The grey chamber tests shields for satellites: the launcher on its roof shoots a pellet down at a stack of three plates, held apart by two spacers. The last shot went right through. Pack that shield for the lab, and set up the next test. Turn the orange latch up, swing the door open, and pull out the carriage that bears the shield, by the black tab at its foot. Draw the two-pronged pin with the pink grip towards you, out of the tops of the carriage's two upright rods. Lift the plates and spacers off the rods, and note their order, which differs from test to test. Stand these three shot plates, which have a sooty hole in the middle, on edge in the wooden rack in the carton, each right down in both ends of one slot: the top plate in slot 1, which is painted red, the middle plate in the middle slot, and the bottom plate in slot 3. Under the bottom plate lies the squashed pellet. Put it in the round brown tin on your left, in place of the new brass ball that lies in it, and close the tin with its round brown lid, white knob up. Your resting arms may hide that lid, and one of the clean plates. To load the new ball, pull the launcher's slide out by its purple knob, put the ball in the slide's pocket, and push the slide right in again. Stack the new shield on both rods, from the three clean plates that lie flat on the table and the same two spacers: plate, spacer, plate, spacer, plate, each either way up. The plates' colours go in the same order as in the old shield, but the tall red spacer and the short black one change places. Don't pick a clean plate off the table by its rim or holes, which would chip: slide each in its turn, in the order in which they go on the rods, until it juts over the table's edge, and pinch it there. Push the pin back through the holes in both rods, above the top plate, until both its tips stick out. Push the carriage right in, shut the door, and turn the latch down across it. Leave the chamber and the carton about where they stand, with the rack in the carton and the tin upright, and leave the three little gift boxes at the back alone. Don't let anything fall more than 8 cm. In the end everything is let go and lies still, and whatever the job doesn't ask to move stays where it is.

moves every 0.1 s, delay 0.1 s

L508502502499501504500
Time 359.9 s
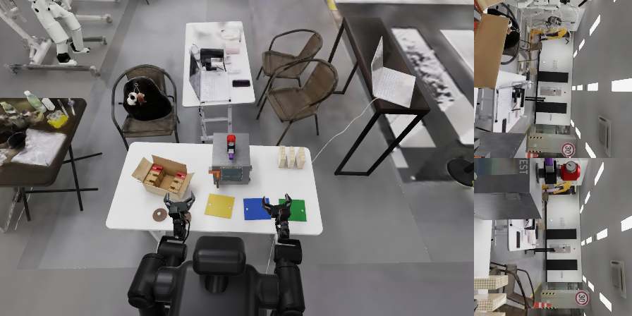C556 R554795398487497599599501513107e552796257 L434789400491490599599495509107e430796260

L516505505497502508500
L526507509496504513485e473502513
L532508510495505516485e465502518
L523504507497505510488
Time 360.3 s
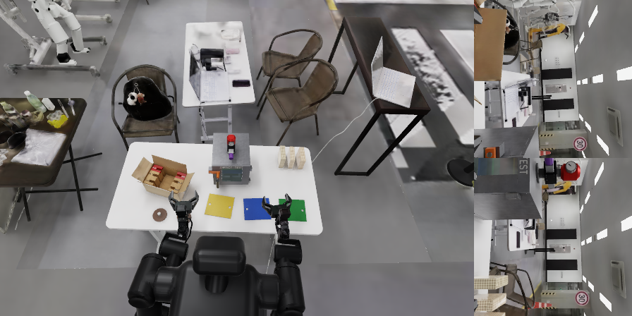C556 R554795398487497599599501513107e552796257 L441792402495493600599510506099e425797263

L524503507497504509478
L530507509495505515481e479500522
L523503506498504510487e475499520
L523502507498504511478
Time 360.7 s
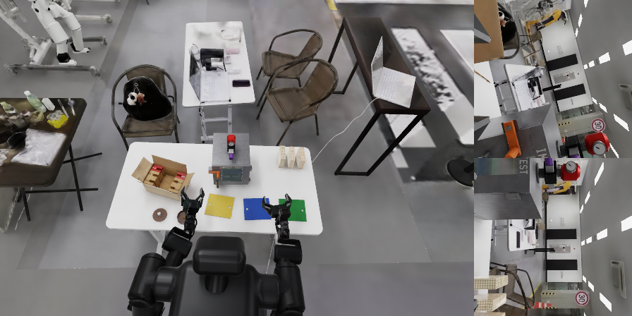C556 R554795398487497599599501513107e552796257 L451795405501499600596527499074e418797270

L531509509495505515481
L524503507497504509487
L523504508497504510478e491499523
L529508510495505515480e491499532
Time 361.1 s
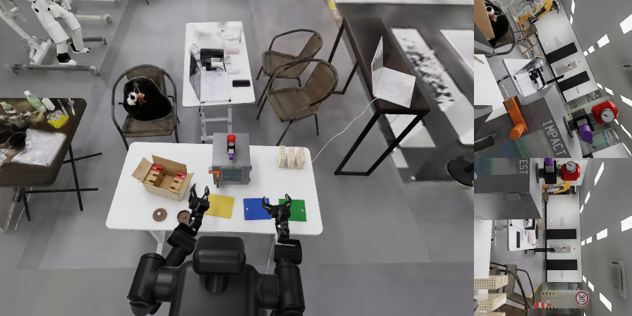C556 R554795398487497599599501513107e552796257 L461797407506504600590543493052e415797278

L522501507498504510487
L522502507498504509490
L523508508496504513492
L522503508497504510495
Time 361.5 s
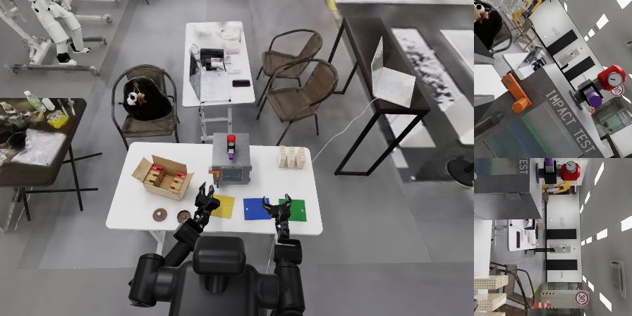C556 R554795398487497599599501513107e552796257 L470800410510511599580558486031e414797287

L519502507497503509500
L516503507498503509500
L515502506498503507500e499496521
L512503505498502506500e499496519
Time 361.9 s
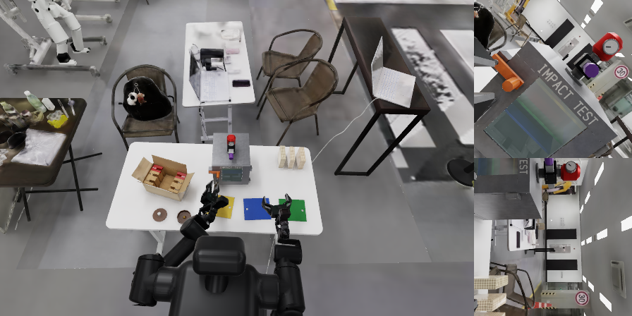C556 R554795398487497599599501513107e552796257 L477802413512516598571567480029e416796295

L510500505499502505500
L506500503500501503500
L504500504500501503500
L505502504499501504500
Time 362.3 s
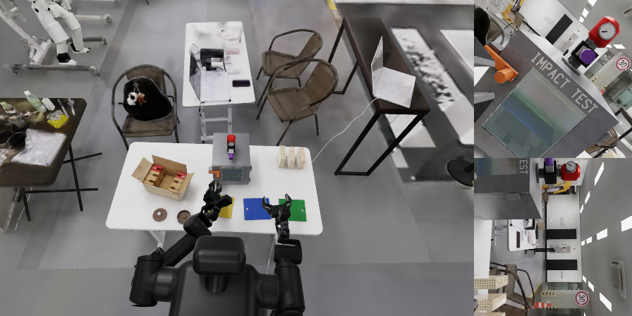C556 R554795398487497599599501513107e552796257 L480803414513519597566571478029e416795301

L506501505498501505500
L507501505498502504500
L505499504
L502499501
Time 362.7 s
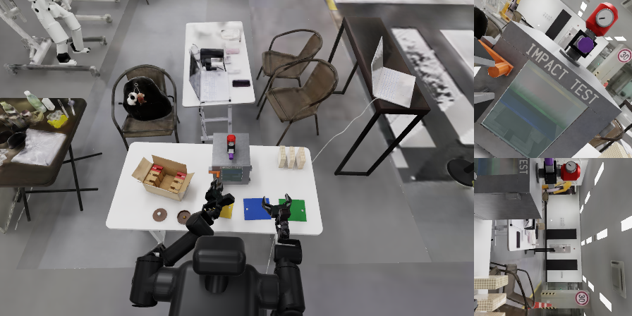C556 R554795398487497599599501513107e552796257 L482803416514521597562574475029e417794304

L501500500
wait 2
L500499508
L500498516501499501500
L499497521
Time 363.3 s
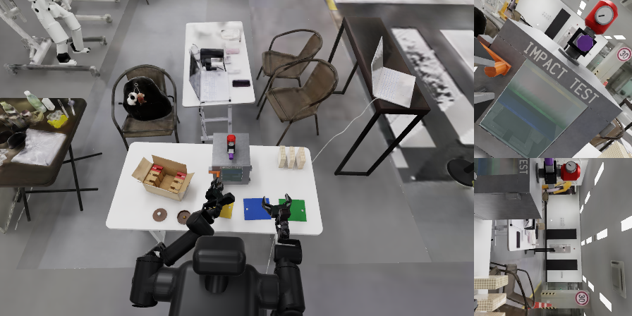C556 R554795398487497599599501513107e552796257 L482803418514521597561575475029e418794306

L499498522
L497492515500499496500
L497484507499498492500
L494481502499498491500e496498502
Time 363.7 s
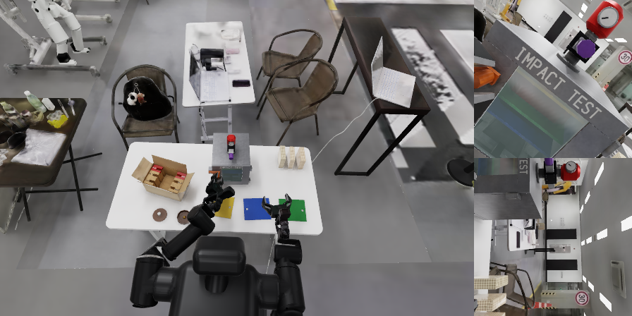C556 R554795398487497599599501513107e552796257 L482801425513521597564573476029e420793310

L490481500499498490500e493499500
L482481502500497491500
L477484502500496491500
L478492501499497492500
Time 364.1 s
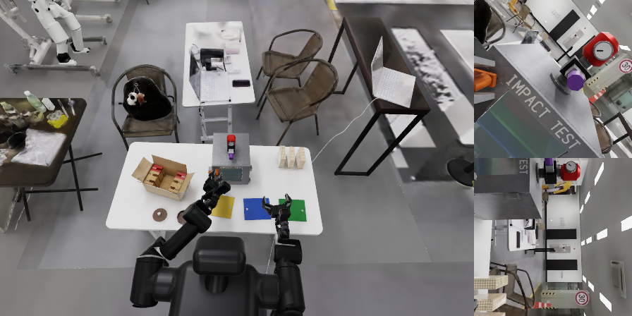C556 R554795398487497599599501513107e552796257 L479794425514521597574563476029e419793309

L482496500500498493500
L484498500500498495500
L488499500499498497500e492499498
L490500500499499497500e492498499
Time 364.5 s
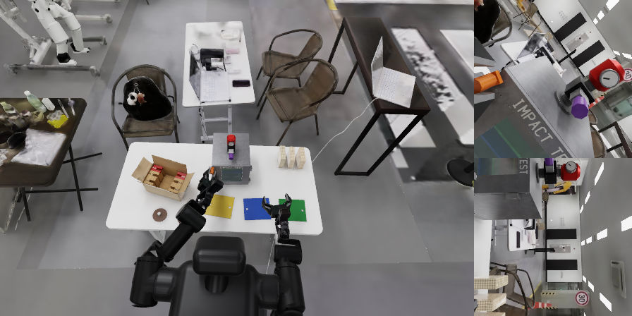C556 R554795398487497599599501513107e552796257 L473792425514521597580555477029e417794306

L490499501500499497500
L490500500500498497500
L490501500500499497500
L492501500
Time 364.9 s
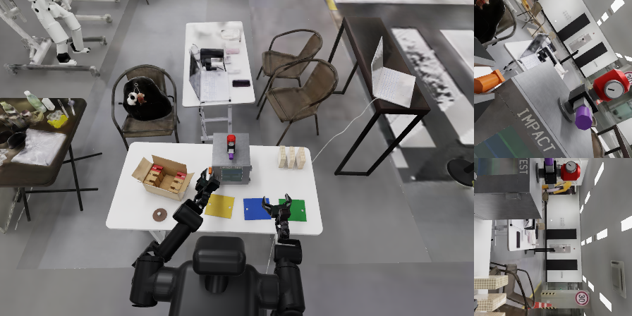C556 R554795398487497599599501513107e552796257 L470792425514521597583551477029e415793305

L494501500
L497500500
L498500500
L498500500
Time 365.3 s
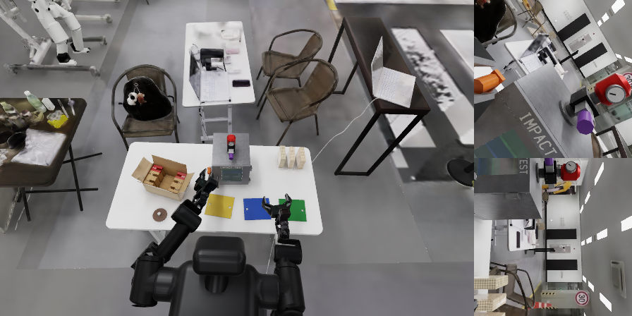C556 R554795398487497599599501513107e552796257 L469792425514521597583550477029e414794304

L498500500
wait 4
R489504502499499500500 L503500494
R478508504498497499500 L506499488500500502500
R469510505497496499487e514500506 L506500481
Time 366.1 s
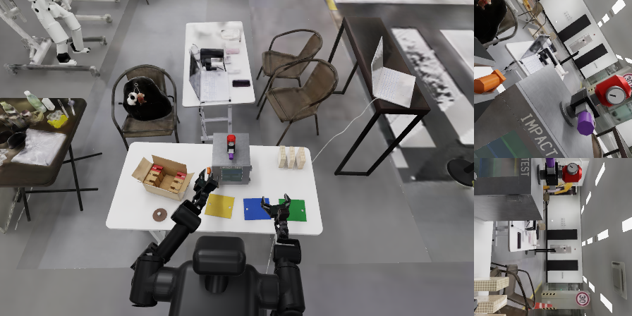C556 R551796398486498599599500514107e552796257 L468792424513521597583551478029e414794303

R467511506497496499487e520499508 L506500477
R465511505497495499490 L504502478
R465511505497495499480 L500501480500501497500
R465511506497496499482e511500514 L495500481500501493500
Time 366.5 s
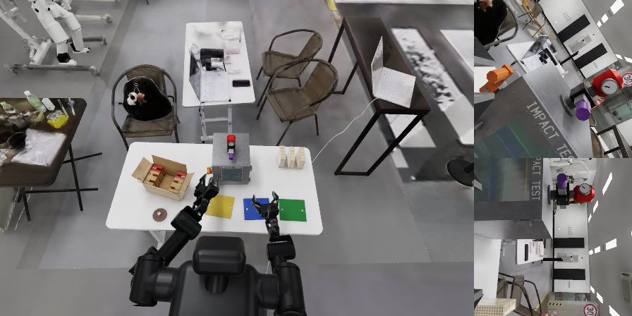C556 R538801401481503598598500520092e556796260 L469791416513521597583551478029e412795298

R465511506497496500488e516500517 L492500482500501491500
R464511506498494498480 L486499482500501490500
R464511506497495498482 L480499483499502489500
R466511506497496499488 L477499483499502489500
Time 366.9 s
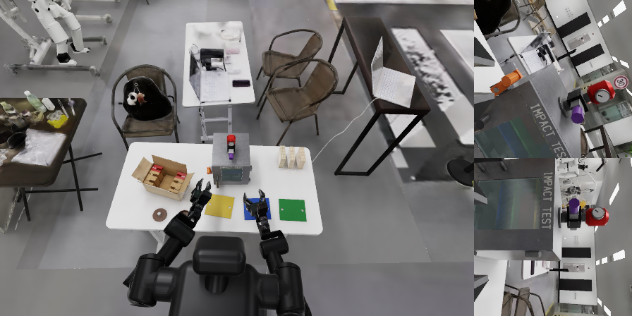C556 R524805403475507597597499525068e559796266 L465790409518519596589539475029e408795287

R465510506497496500479e507500522 L477498484500501489500
R465512507497496499482e511499525 L478499484499501489500
R465510507498494498488 L478499485499501489500
R464511507497495499489 L478498486500501490500
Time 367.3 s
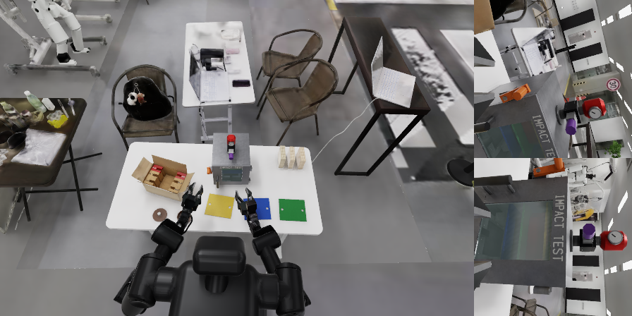C556 R510810406470511595595500531045e559797274 L456789403524516596593524473029e404793275

R465511507497496499491 L479499486499501490500
R465510507497496499494e498498525 L480499486499501490500
R469510507497496499500e502497527 L483499489500500492500
R473508508498495498500 L487500492500500495500
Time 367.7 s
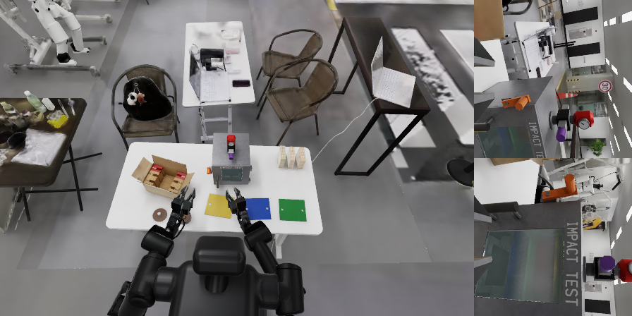C556 R497815409464516592593501536036e556797282 L448788398528513595595510470029e402791266

R477507507498497499500 L492500494499500496500
R481505505499498499500 L494500496499500497500
R486504503499498499500e505496517 L496500497500500497500
R489503504e509495519 L497500497
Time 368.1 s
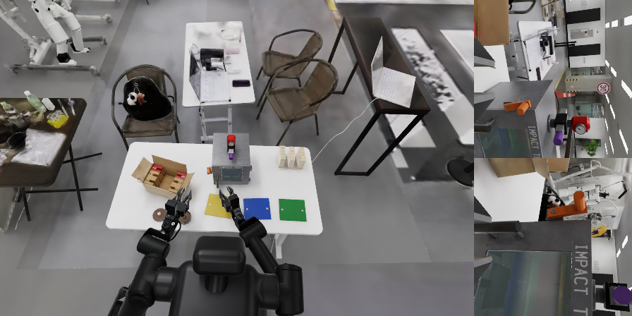C556 R488818412461519590592501540036e554796288 L444787396529512595595505470029e402790262

R492501506500498499500 L497501497500501498500
R492502504 L498500497500501497500
R493502504499499500500 L497501498
R492502503e504496513 L498501498
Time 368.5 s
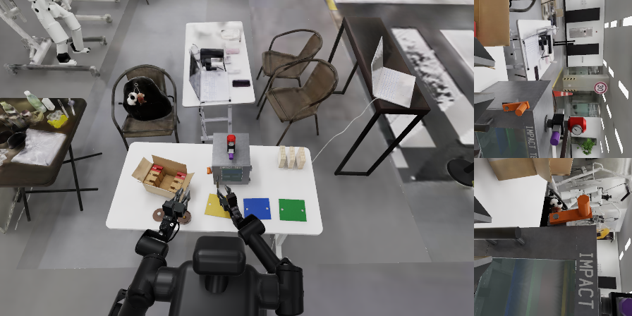C556 R485819414459520589591500541036e556795294 L443787395530511595595502470029e402789260

R493501504500498499500e507495515 L498500498500500498500
R495501503 L499500498
R498500502
hold
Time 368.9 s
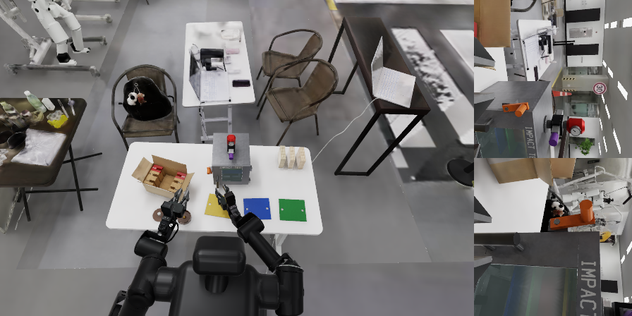C556 R483820415458521588590500543036e556793297 L442787394530510595595501470029e402789259

hold
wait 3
R496500506
R493501511
R492501514
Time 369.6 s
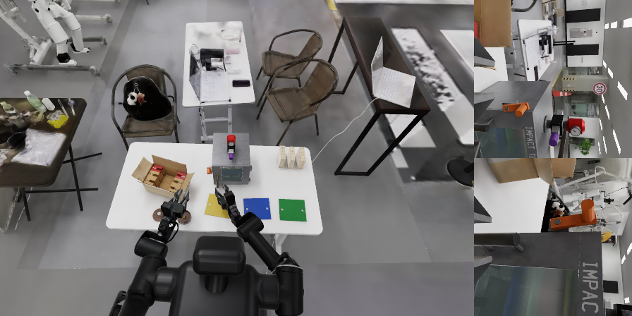C556 R482820416458521588590500543036e555793299 L442787394530510595595500470029e402789259

R492503515
R493503515e496492521
R493503514e498490522
R497501509501500499475
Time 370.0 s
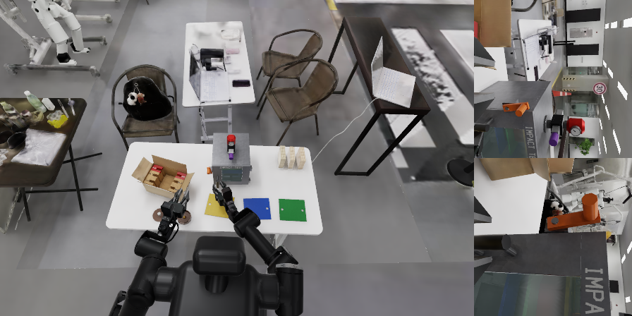C556 R479821422458521588590501543036e552791305 L442787394530510595595500470029e402789259

R499500503500500500475
R500501500499500500484
R499501499500500500494
R499501499500500500494
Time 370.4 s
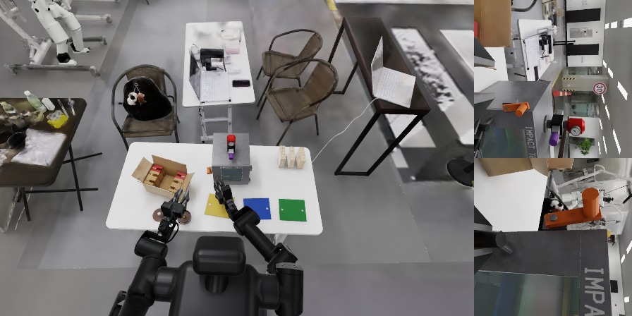C556 R478821424458521588590500543017e552790307 L442787394530510595595500470029e402789259

R499501499500500500494
R503500488500499500504
R507500476500498500500
R512501468500497500500
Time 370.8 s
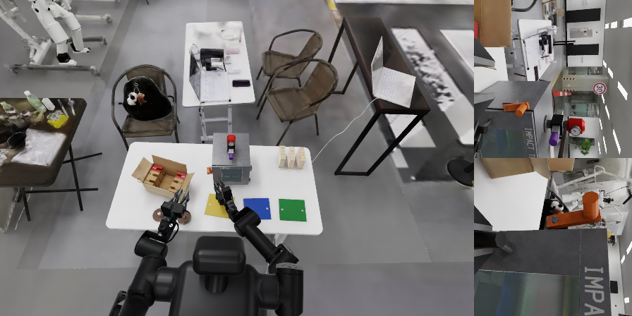C556 R479821421457521588590500543017e554790305 L442787394530510595595500470029e402789259

R516501467
R514501472500498500500e528500484
R517501474500497500500e529497485
R521501472500497500500
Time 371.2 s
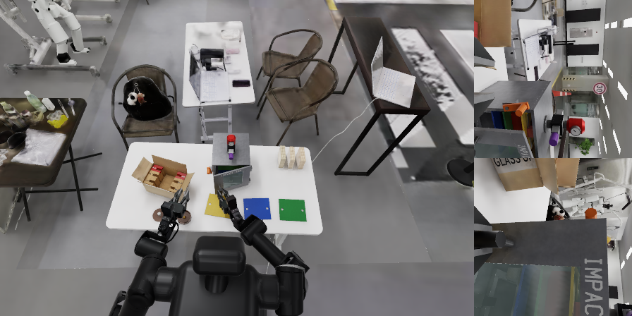C556 R484821409454521586588500547017e565791297 L442787394530510595595500470029e402789259

R519501476
R522502478500498500500
R527501477500497500500
R525502481
